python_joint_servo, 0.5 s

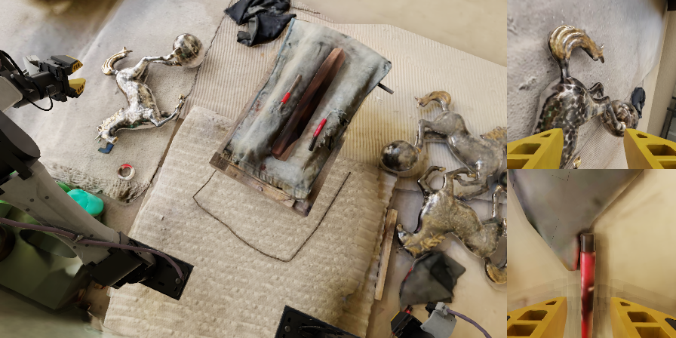R joints -74 111 29 -1 -10 -55, 96 -440 4, 22 -6 -97, -33 -95 -1, 28. L joints 59 138 97 -15 45 -43, 385 625 126, 80 -3 -60, 60 -3 80, 40. Camera 144 5 782, 24 10 -97, 37 -93 0
right.servo_j([-1.297, 1.945, 0.510, -0.019, -0.182, -0.954])
right.gripper.move(0.028)
left.servo_j([1.025, 2.415, 1.692, -0.269, 0.779, -0.749])
left.gripper.move(0.040)

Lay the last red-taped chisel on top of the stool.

right.servo_j([-1.297, 2.015, 0.499, 0.065, -0.182, -0.956])
